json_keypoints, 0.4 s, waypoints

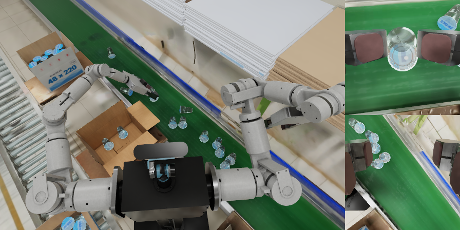R 260 -511 439, 30 -1 -95, -3 -100 0, 101. L 739 55 169, 29 -51 -81, -86 -51 1, 8. Camera -196 -26 1313, 54 -2 -84, -7 -100 -2
{"right": {"points": [224.0, -509.2, 553.7, 262.3, -450.2, 439.2, 258.6, -571.1, 439.6]}, "left": {"points": [704.6, 116.9, 265.7, 727.6, 48.3, 169.0, 751.4, 62.4, 168.6]}}

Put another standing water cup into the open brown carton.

{"right": {"points": [223.8, -509.5, 553.6, 262.2, -450.5, 439.2, 258.4, -571.4, 439.5]}, "left": {"points": [647.4, 165.6, 415.7, 665.0, 87.5, 325.8, 683.9, 93.9, 326.2]}}
